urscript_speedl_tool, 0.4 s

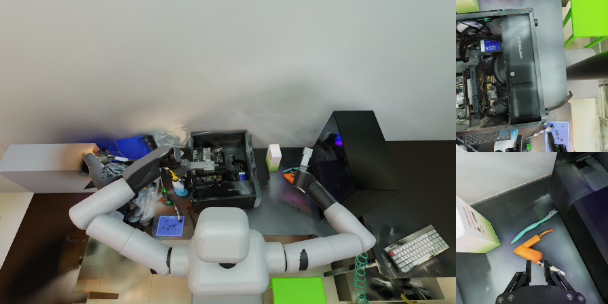R 398 1175 607, 23 81 53, 92 0 -40, 19. L -165 1035 465, 22 98 0, -1 0 -100, 43. Camera 1346, 0 85 53, 100 0 0

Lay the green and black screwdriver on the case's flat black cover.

speedl(in_tool([0.000, 0.000, 0.000, 0.00, 0.00, 0.00]), a=5) # right
rq_move(190) # right
speedl(in_tool([-0.025, -0.041, 0.026, 0.10, 0.08, 0.29]), a=5) # left
rq_move(97) # left
